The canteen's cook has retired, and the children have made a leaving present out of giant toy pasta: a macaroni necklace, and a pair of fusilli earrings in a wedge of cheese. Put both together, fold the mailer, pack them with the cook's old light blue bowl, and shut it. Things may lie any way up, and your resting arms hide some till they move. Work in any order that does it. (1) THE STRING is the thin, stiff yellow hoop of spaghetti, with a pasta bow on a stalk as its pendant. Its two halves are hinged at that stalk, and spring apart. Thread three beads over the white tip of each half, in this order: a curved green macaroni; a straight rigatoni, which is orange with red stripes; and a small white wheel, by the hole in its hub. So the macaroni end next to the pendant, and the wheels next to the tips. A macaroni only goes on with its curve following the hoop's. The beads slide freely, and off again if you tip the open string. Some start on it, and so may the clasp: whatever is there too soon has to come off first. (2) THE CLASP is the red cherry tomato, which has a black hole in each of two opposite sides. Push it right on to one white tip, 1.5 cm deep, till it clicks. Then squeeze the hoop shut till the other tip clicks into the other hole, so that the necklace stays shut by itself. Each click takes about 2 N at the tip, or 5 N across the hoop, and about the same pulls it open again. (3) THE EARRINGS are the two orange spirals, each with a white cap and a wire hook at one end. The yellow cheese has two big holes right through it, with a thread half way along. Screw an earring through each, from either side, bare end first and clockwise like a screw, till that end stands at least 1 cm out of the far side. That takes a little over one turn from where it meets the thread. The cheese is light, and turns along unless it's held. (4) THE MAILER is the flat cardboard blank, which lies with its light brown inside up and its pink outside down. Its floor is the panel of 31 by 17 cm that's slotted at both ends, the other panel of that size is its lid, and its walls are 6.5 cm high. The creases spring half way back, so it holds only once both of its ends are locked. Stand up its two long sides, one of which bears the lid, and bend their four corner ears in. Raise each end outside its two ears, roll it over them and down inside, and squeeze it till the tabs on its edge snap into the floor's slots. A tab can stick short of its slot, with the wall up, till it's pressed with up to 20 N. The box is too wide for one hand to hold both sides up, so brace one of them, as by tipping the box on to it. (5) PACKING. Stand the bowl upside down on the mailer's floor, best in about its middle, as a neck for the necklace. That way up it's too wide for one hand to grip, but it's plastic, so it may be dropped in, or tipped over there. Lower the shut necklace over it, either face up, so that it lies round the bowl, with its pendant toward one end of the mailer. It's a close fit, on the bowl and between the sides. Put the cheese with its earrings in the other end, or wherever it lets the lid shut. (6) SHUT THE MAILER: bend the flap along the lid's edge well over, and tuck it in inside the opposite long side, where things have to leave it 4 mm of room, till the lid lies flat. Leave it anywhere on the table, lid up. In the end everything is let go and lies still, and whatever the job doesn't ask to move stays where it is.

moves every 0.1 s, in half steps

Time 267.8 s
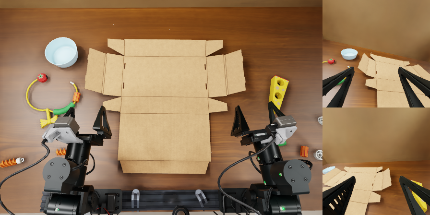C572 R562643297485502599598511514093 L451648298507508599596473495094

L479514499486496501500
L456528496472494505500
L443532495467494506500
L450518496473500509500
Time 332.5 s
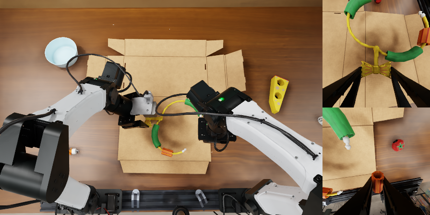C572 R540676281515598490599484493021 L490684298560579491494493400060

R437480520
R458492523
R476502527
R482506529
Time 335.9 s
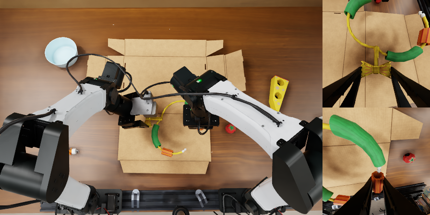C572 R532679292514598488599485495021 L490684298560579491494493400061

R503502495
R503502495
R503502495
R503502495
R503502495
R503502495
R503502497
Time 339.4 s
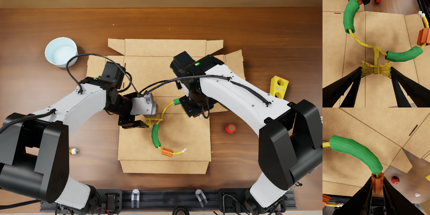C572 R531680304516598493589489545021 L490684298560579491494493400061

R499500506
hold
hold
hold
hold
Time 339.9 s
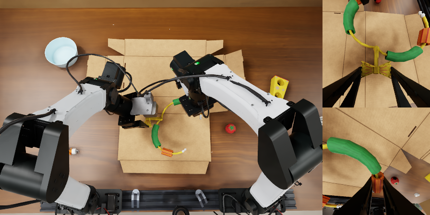C572 R531681305516598493589488545021 L490684298560579491494493400061

R498500500500500500521
R500500500500500500521
R494462501500500500513
R490426502
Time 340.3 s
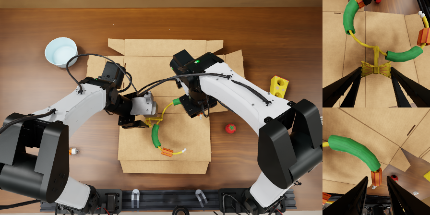C572 R531677304518598491589488545041 L490684298560579491494493400061

R520416505505514503500
R552426504511528503500
R580446497511536503507
R585458494514538505507
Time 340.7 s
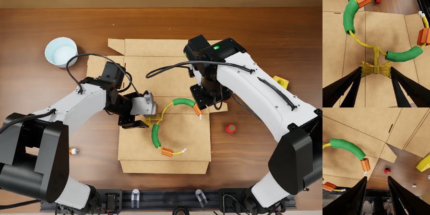C572 R540667307515599493594488533046 L490684298560579491494493400061

R578478483509532502500
R577492479504532501505
R579494478504534501505
R574494482507532502500
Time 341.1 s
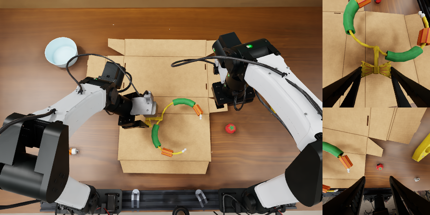C572 R554665306514599492598488514052 L490684298560579491494493400061

R574494484509532502500
R578496481509532502500
R571500480507530502500
R573500480507530502508
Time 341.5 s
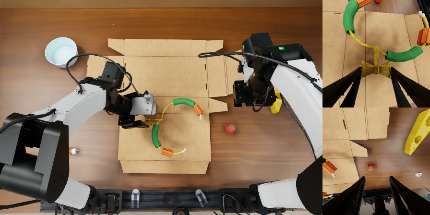C572 R567665305512599494599488496054 L490684298560579491494493400061

R574502482507530502508
R567502481507528502500
R567504479507526502500
R569504479507528502500
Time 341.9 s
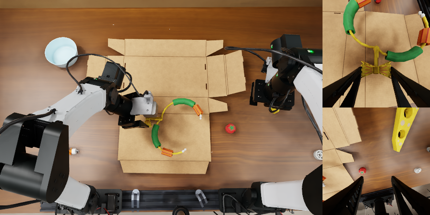C572 R581665305511599496597488477060 L490684298560579491494493400061

R565504480505526503500
R564506482507526504505
R566508484507526504505
R559510481505524505500
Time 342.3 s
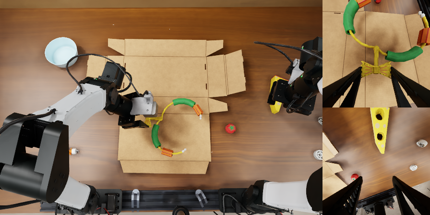C572 R595666304511599498591489460064 L490684298560579491494493400061

R557512482506524507500
R560516485506526507500
R557520488506526507500
R557522490504526509500
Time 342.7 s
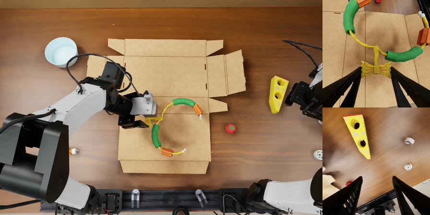C572 R606667302511599499584490446064 L490684298560579491494493400061

R560520493506528509500
R559516498508526506500
R563512505512526505500
R567512506512528505500
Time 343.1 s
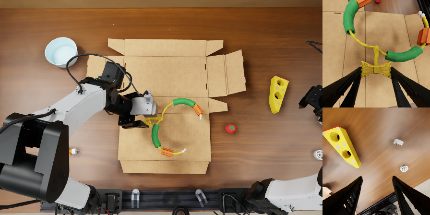C572 R620671300510600499573492432064 L490684298560579491494493400061

R563512505512528505500
R563516505512530505500
R564516507512530505500
R562518508512530505500
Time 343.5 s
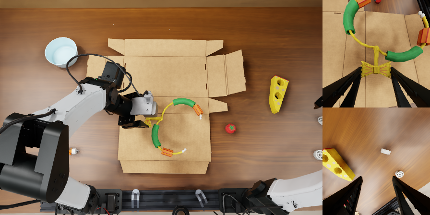C572 R633674299509600501561495421064 L490684298560579491494493400061

R537512507510522506500
R527510510510518506500
R526508512511516503500
R530512511509516504500
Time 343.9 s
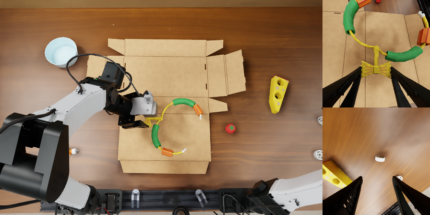C572 R639676299509600502554497416064 L490684298560579491494493400061

R522512507507516504500
R519508510507512504500
R515506511509510504500
R513504511509510502500
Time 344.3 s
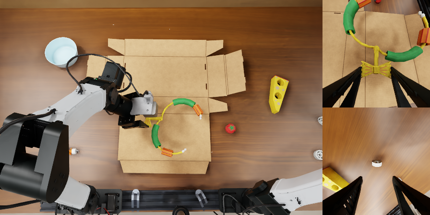C572 R643678298508600502548498412064 L490684298560579491494493400061

R511506510509510502500
R511506510507510504500
R511504510507508504500
R504502509507506504500
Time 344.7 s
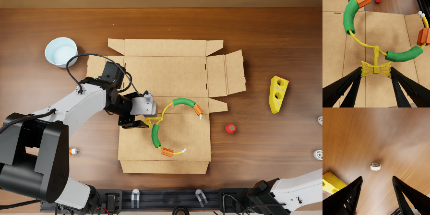C572 R646679298508600503545499411064 L490684298560579491494493400061

R498500509507504502500
R496500509505502503500
R496500509505502503500
R496500509505502503500
R496500509505502503500
R496500509505502503500
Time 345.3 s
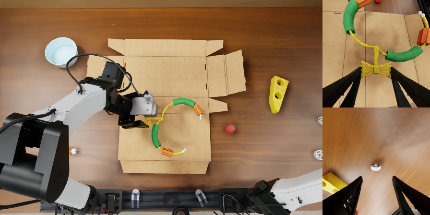C572 R646679299508600504544500410064 L490684298560579491494493400061

R498500507
R497500505
hold
hold
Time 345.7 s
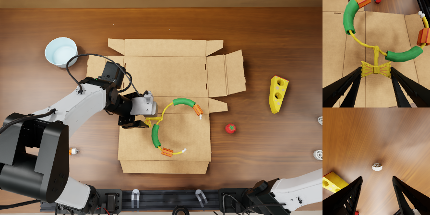C572 R646679299507600505544502410064 L490684298560579491494493400061

hold
hold
R500528500497500503500
R498550500494500508500
R495564497490500511500
